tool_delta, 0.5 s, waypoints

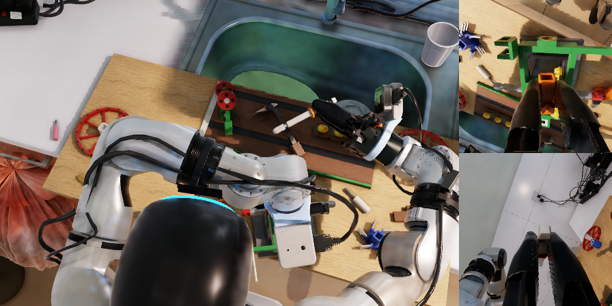R 137 638 422, -85 -25 46, -5 91 40, 9. L 94 724 273, 16 99 5, -98 16 -10, 15. Camera 860, 0 88 47, 100 0 0

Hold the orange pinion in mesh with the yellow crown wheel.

R500500500500500500491 L505494509502503499485
